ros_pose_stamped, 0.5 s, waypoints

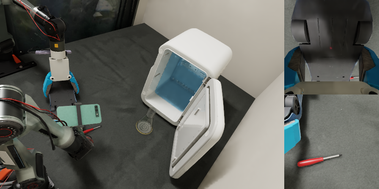R 161 -144 43, 11 75 -65, 99 -14 0, 100. L 184 4 50, -2 -26 -97, 99 -13 2, 120. Camera 14 -653 786, 52 50 -69, 83 -50 27
right_pose: {position: {x: 0.1613, y: -0.1443, z: 0.0427}, orientation: {x: -0.685, y: -0.597, z: -0.316, w: 0.273}}
right_gripper: {position: 0.0999}
left_pose: {position: {x: 0.1839, y: 0.0036, z: 0.0500}, orientation: {x: 0.746, y: 0.654, z: -0.091, w: 0.091}}
left_gripper: {position: 0.1201}

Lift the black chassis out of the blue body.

right_pose: {position: {x: 0.1605, y: -0.1421, z: 0.0457}, orientation: {x: -0.681, y: -0.599, z: -0.318, w: 0.276}}
right_gripper: {position: 0.1289}
left_pose: {position: {x: 0.1842, y: 0.0065, z: 0.0352}, orientation: {x: 0.750, y: 0.652, z: -0.076, w: 0.075}}
left_gripper: {position: 0.1476}
